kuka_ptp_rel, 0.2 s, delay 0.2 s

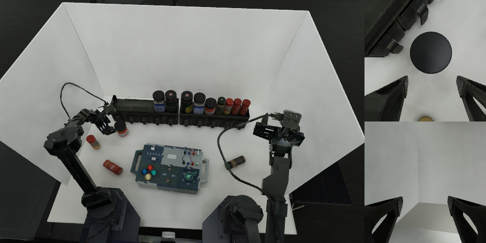R joints -10 -57 40 -11 32 9, 267 -368 474, 93 -24 -28, 25 97 0, 66. L joints 22 18 21 -33 47 94, 411 375 114, 27 -31 -91, -78 -63 -1, 66. Camera -161 -48 1096, 54 3 -84, 5 -100 0

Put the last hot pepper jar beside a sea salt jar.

R: PTP_REL {A1 0.39, A2 0.07, A3 0.07, A4 -1.00, A5 0.01, A6 1.13}
R: GRIP(66.6)
L: PTP_REL {A1 -0.05, A2 0.02, A3 0.08, A4 0.00, A5 -0.09, A6 0.05}
L: GRIP(66.6)
